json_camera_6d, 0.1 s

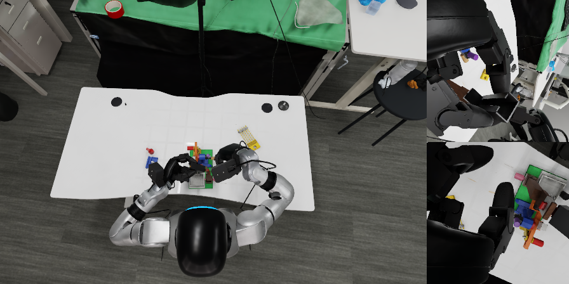R 48 114 880, -2 77 64, -72 -45 52, 28, tips 4 67 133, 2 104 129, -42 45 65. L -68 94 864, 99 1 -15, -7 89 -45, 22, tips 15 -70 126, 13 -99 131, -36 -43 61. Camera 1091, 0 -36 -93
{"right": {"position": [0.048, 0.114, 0.880], "rotation": [-0.691, 0.454, -0.562, -0.723, -0.451, 0.524], "gripper": 0.028, "thumb": [0.004, 0.067, 0.133], "index": [0.002, 0.104, 0.129], "middle": [-0.042, 0.045, 0.065]}, "left": {"position": [-0.068, 0.094, 0.864], "rotation": [-0.129, -0.460, -0.878, -0.073, 0.888, -0.455], "gripper": 0.022, "thumb": [0.015, -0.070, 0.126], "index": [0.013, -0.099, 0.131], "middle": [-0.036, -0.043, 0.061]}}

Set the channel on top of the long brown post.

{"right": {"position": [0.048, 0.114, 0.880], "rotation": [-0.690, 0.454, -0.564, -0.724, -0.449, 0.524], "gripper": 0.035, "thumb": [0.004, 0.068, 0.133], "index": [0.002, 0.104, 0.128], "middle": [-0.042, 0.045, 0.065]}, "left": {"position": [-0.072, 0.095, 0.872], "rotation": [-0.283, -0.445, -0.849, -0.080, 0.893, -0.442], "gripper": 0.000, "thumb": [0.015, -0.070, 0.126], "index": [0.013, -0.099, 0.131], "middle": [-0.036, -0.043, 0.060]}}
